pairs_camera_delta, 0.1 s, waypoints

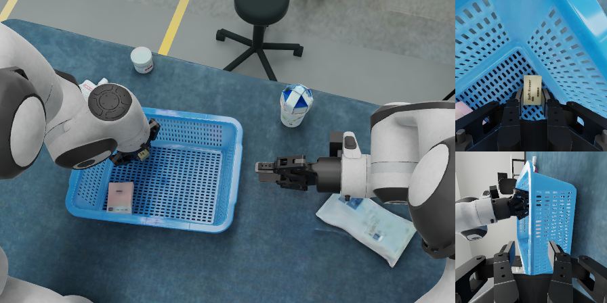R 79 45 989, -97 -3 22, 19 43 88, 44. L -204 -2 1098, -2 25 97, 70 -68 19, 24. Camera 1033, 0 -42 -91

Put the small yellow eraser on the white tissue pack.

R: position x=+0 y=+0 z=+0 rotation rx=-0.2 ry=+0.3 rz=+0.0 grip=-1 | L: position x=-13 y=-9 z=-59 rotation rx=-0.5 ry=+1.3 rz=+8.4 grip=-24
